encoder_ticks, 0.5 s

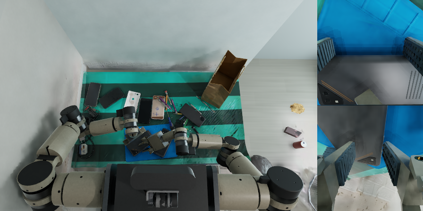R joints 137 -106 8 81 57 -61 -42, 190 100 33, -18 63 -76, -80 -55 -27, 34. L joints -139 -95 -17 88 -43 -107 62, 252 147 12, 6 6 -100, 61 -79 -1, 76. Camera 72 13 1226, 30 0 -95, 2 -100 1
3607,838,2135,2967,2697,1351,1571,34,463,966,1857,3048,1560,829,2757,76

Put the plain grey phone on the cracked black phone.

3693,827,2123,2942,2762,1343,1523,30,445,971,1814,3016,1550,820,2741,76
